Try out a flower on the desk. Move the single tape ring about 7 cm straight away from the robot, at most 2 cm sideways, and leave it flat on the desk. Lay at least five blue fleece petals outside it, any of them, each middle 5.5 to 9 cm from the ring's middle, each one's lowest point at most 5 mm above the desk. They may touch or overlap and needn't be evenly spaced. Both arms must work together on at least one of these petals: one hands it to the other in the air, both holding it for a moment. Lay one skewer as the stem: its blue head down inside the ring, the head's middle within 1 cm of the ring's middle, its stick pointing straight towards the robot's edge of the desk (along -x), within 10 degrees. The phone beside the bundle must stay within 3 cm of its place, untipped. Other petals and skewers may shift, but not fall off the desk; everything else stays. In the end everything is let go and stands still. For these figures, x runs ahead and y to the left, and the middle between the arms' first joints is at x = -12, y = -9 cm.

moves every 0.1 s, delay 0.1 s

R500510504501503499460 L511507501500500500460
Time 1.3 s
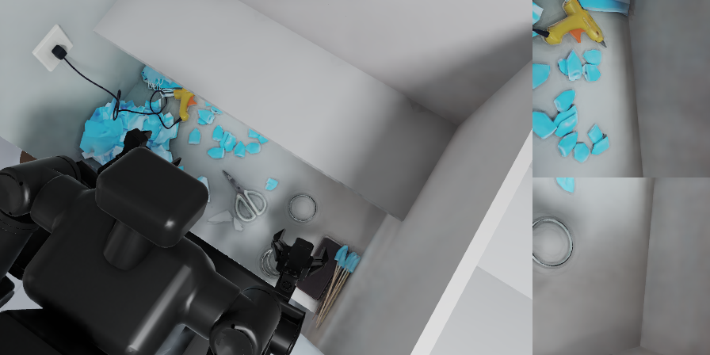C575 R526818291534558574591500459107e469755182 L434815353556556561574499432107e353757258

R500520509502507498460 L522513502499500501460
R499535516504511498460e504520517 L538520504498500501460e509530530
R499543520506514497460e507527524 L548524507499500501476e514536539
R497547521505513497460 L556527507499502501489
R497545522505513498464 L560528508499502501500
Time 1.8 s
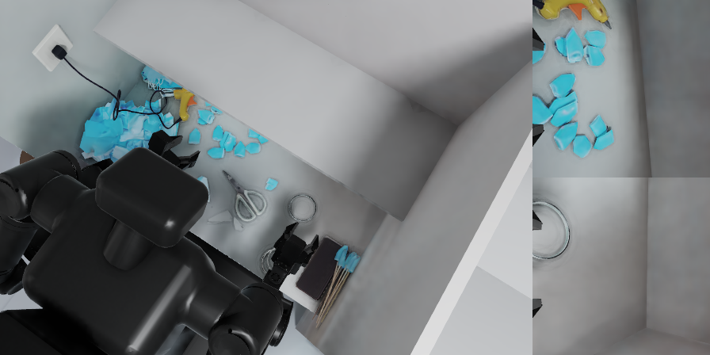C575 R527834298552551569581498441040e469762189 L451827355554560559574500433057e360767269

R499534519505510498480e508524529 L561528509499501501500e539534537
R499526515503508499492e516519520 L561528509498501501500e539529540
R499513508501503499500 L556526509
R498504505 L553524508499501501500
Re518502495 L542519506e532512528
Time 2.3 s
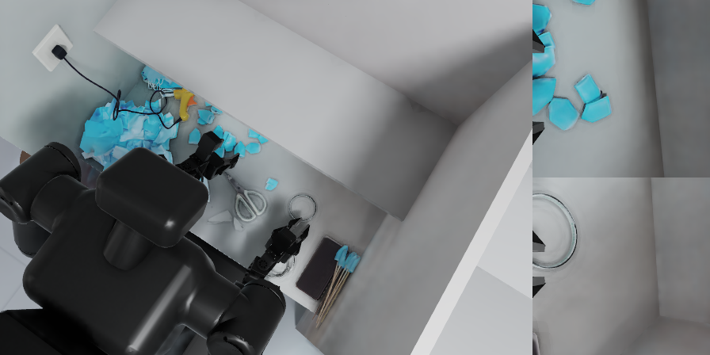C575 R527845303560546565573500432021e472771199 L478842358552564557573500432056e378780283

Re524502493 L534512506499500501500e522508529
R499500502 L517506505
R498500502 L507501503
hold
hold
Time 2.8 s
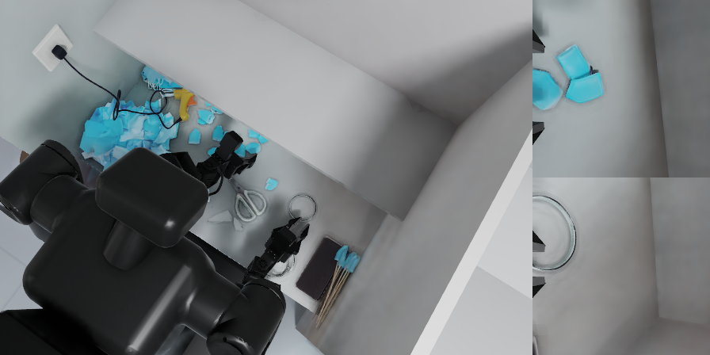C575 R527845303560546565573500432021e476771198 L486846359552565556573501432056e386783290

hold
hold
hold
hold
hold
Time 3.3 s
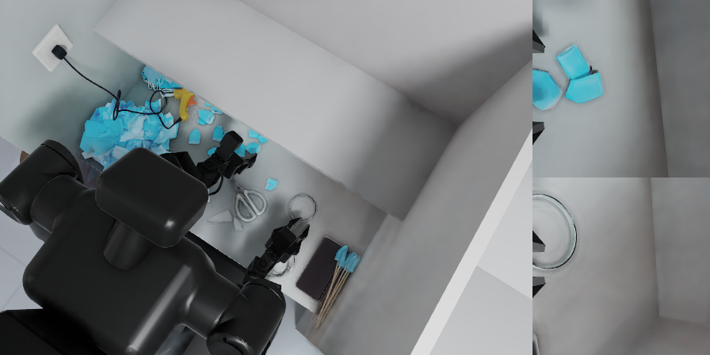C575 R527845303560546565573500432021e478772199 L486846359552565556573501432056e386783290

R508503506
R515506513
R519508518e526512514
R519510518e531512514
R515508516
R510506512
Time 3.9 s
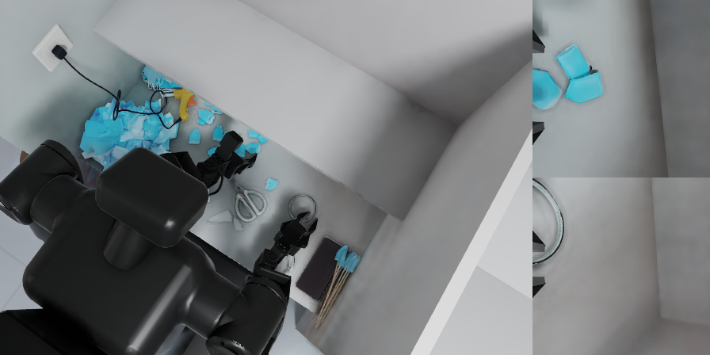C575 R535849310561546565573499432021e486775203 L486846359552565556573500432056e386783290

R504504506e512503505
R501501502e510501501
hold
hold
hold
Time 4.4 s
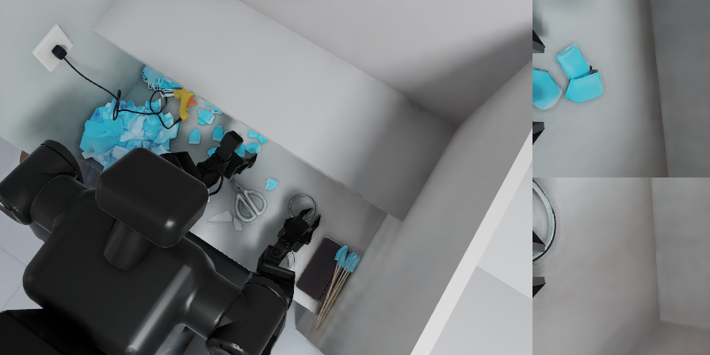C575 R535851311560546565573500432021e489777205 L486846359552565556573500432056e386783290

hold
R500500500500500500479 L500495500500500500490
R500500500500500500479 L500490500500500500490
R500500500500500500488 L500492500501500499493
Re514499499 L498498499e489500517
R504495506e519500500 L497502499e488500522
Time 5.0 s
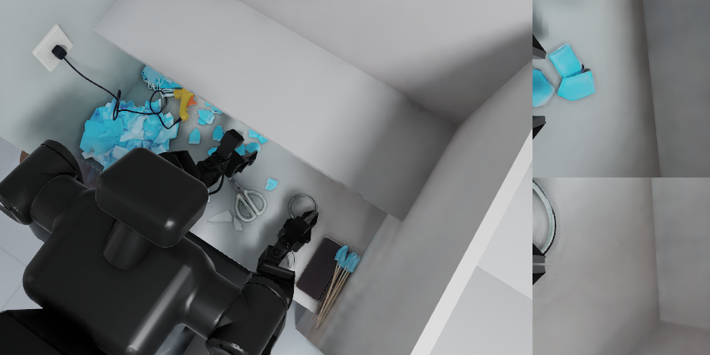C575 R535851311561547564572500431002e490777206 L487843358552564556574498433047e385783291

R507489514 L497501503
R513490522 L500499502
R517495527
R519499528 Le493499517
R518501527e518507524 Le492499520
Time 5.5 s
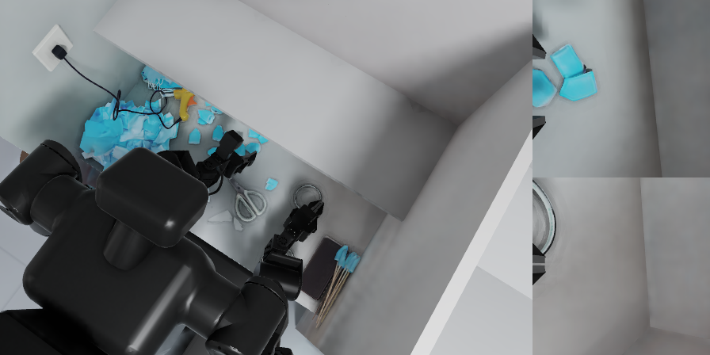C575 R541848321560546565574499432002e496778211 L487843358552564556574499432047e382783296

R513506518e516504519 L499500503
R508508511
R502507503
R500503501 Le497499510
Le497499510
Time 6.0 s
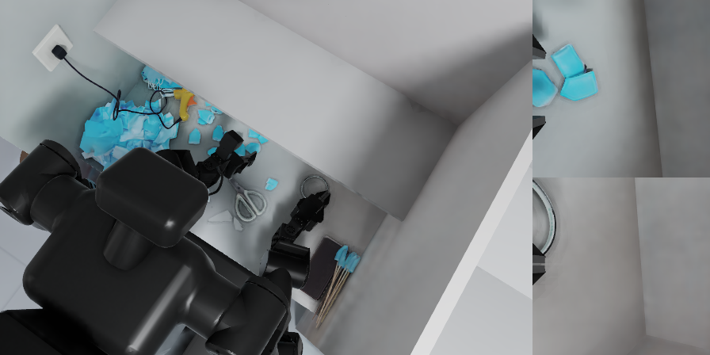C575 R545850326560546565573499432002e500780217 L486843358552564556573500432047e380783299

L499500502
hold
hold
hold
hold
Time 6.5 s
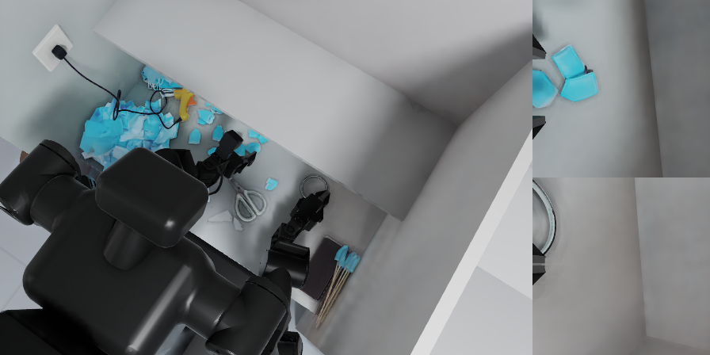C575 R545850326560546565573500432002e500780217 L486843359552564556573500432047e380782301

L501500501e501500501
L503499503500502499500e501500501
L505498505501504498500e501500502
L506497509502506497500e501500503
L508496511503509497500e501500504
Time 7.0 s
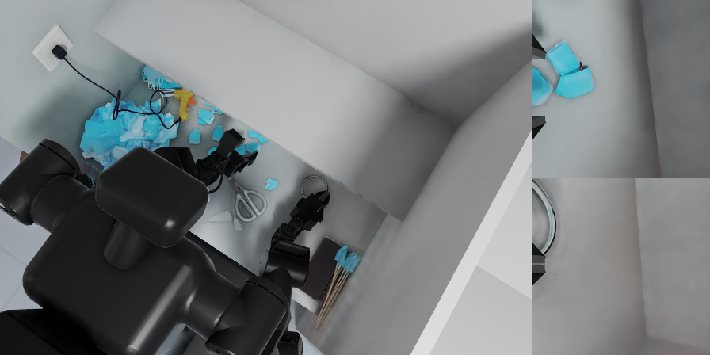C575 R545850326560546565573500432002e500780217 L489842360558562554569499427047e380782302

L508495513503510497500e501500505
L508495513503511497500e501500506
L507495512503513497500e500500506
L505497510503515498500e500500506
L502498509503516499500e500499506
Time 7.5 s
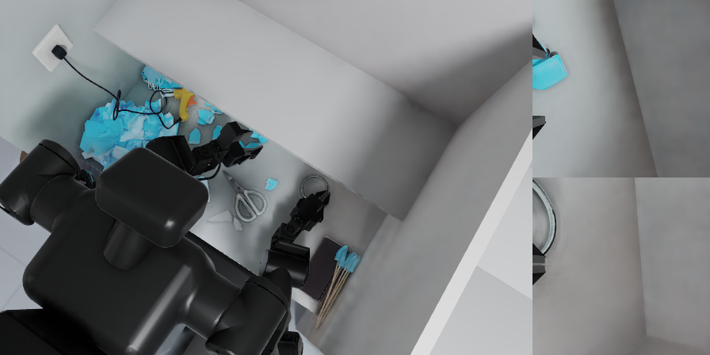C575 R545851326560546565573500432002e500780217 L493840364572556541549499413047e380782305

L499500507502516500500e500499506
L497501505502516501500e500499506
L494502503501516502500e500499506
L491504501501516503500e500499506
L488505501500515504500e500499506
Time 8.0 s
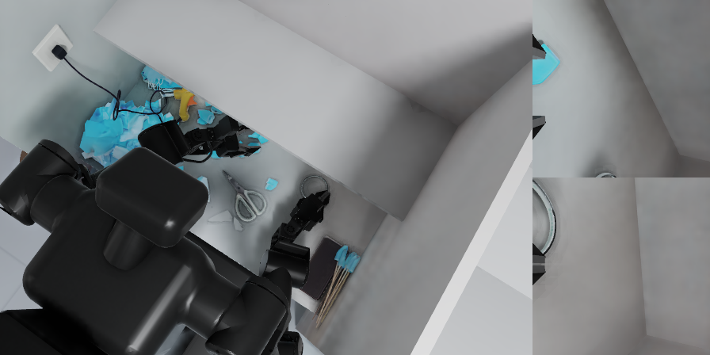C575 R545851326560546565573500432002e500780217 L492841364580557518520502402047e381782307

L487506499499514504500e500499506
L486506499499512504500e500499505
L486506499499510505500e500499504
L488505499499508504500e500500503
L491503500500506503500e500500503
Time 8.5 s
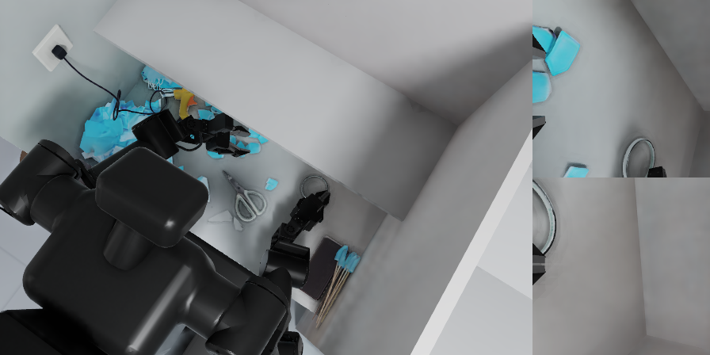C575 R545851326560546565573500432002e500780217 L485844362578563499498500400047e380782310

L494503501500503502500e500500502
L497501501e500500501
hold
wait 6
R500499500500500500519 L507506500
R500499500500500500519 L514513499
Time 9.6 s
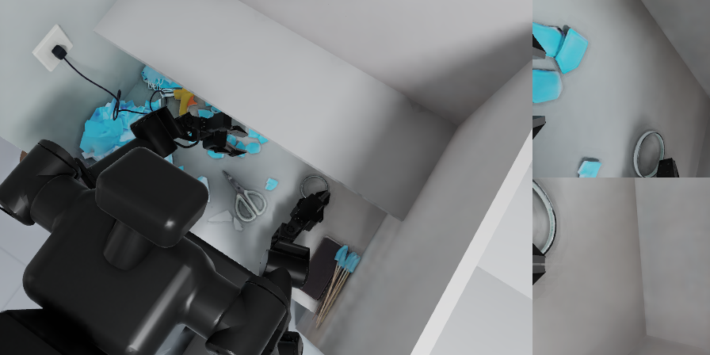C575 R545851326561546565573500432004e500780216 L484846363576564497496500400047e382782311

R494493493500500500515 L519516498
R489486487500500500505 L520516498e515499515
R486479476496505502500e501491473 L516512499e510498516
R487475469492511503500e499489471 L511509500
R491471468489515504500 L506504501
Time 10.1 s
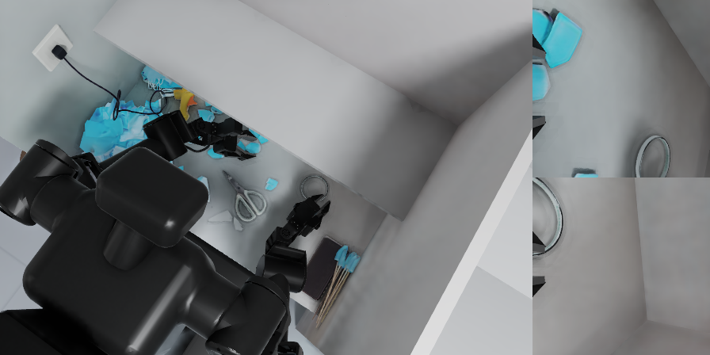C575 R542843318565551556567496426020e499778210 L491853362576564497496501400047e386782315

R495473467487518505500 L504501500
R499477475490516504500 L503499500e498498508
R499483483493512503500 L502499500e496497510
R500491491496506502500
R500496498e503500500
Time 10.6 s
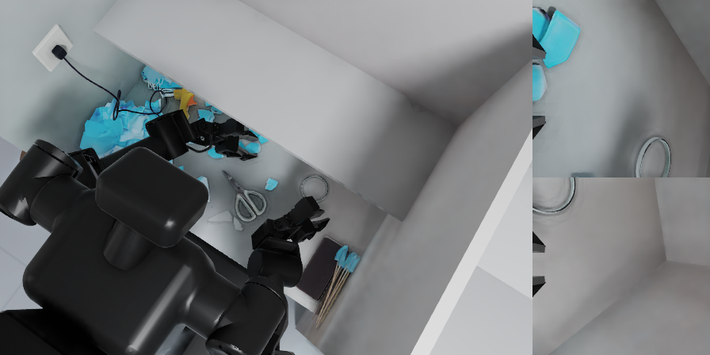C575 R540834306572563530548486414020e495777206 L492853362576564497495500400047e387781317

hold
hold
hold
hold
hold
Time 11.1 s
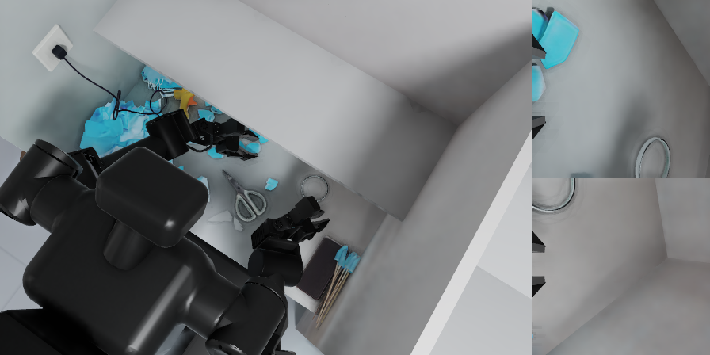C575 R540834306572563530548486414020e496777206 L492853362577564497496500400047e387781318

hold
hold
L500500500500501500460
L500500500500501500460
L500500500500500500465
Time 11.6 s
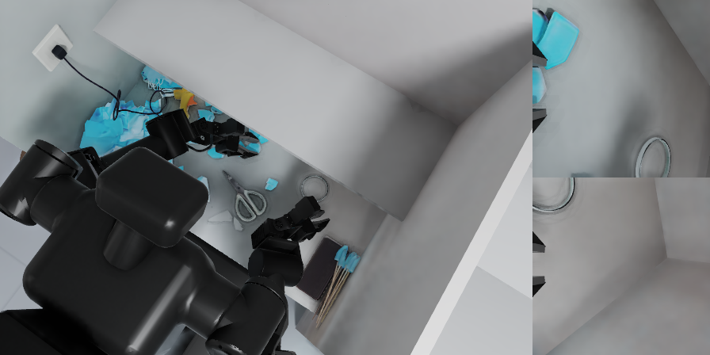C575 R540834306572563530548486414020e496777206 L492853362577564497495501400033e386781318

L500500499500500500468
L501490498500500500468e493498505
L502479496500500500469e488497505
L513477483500503500490
L524481468500504500490
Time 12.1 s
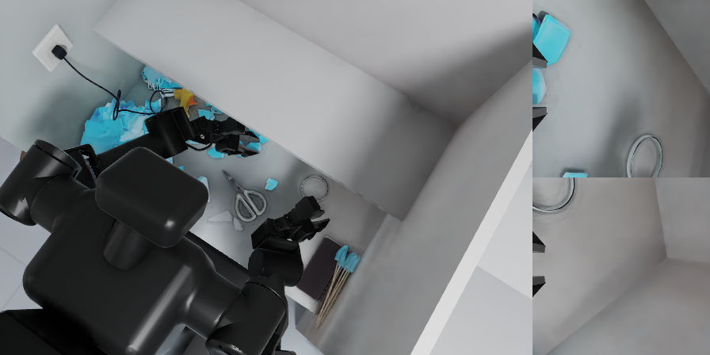C575 R541834306572563530548486414020e496777206 L493847360576565496495500400033e385781318

L534490455500505500490
L539495450500505499490
L540498449500505499490
L540497451500505499490e524502496
L535500456499505500490e523500501
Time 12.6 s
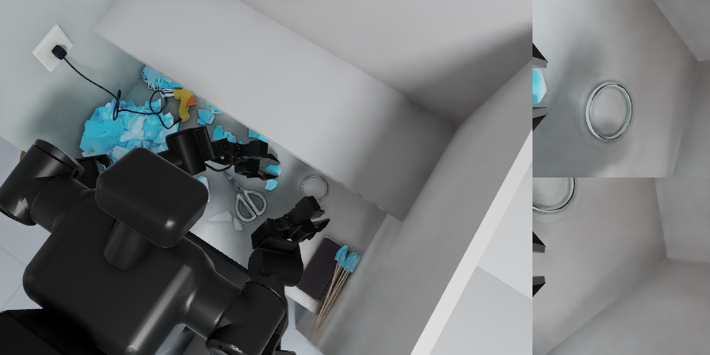C575 R541834306572563530548486414020e496777206 L511845337576564490487500401033e393782314

L531502462500505500490
L523511474500503500490
L516518481
L506519493e510497509
L503514497e505497513
